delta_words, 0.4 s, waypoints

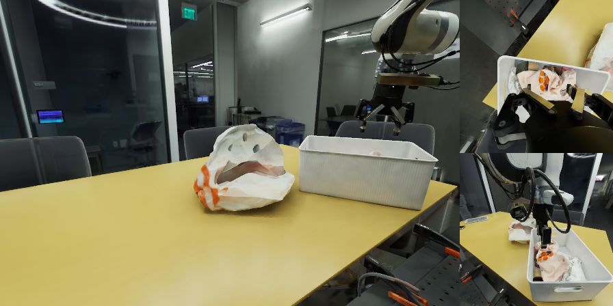R 462 127 695, -8 100 1, -96 -8 28, 85. Camera 341, 0 25 97, 100 1 0

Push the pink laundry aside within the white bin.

R right 4 down 21 away 19 tipaway 1 cw 7 tipleft 1
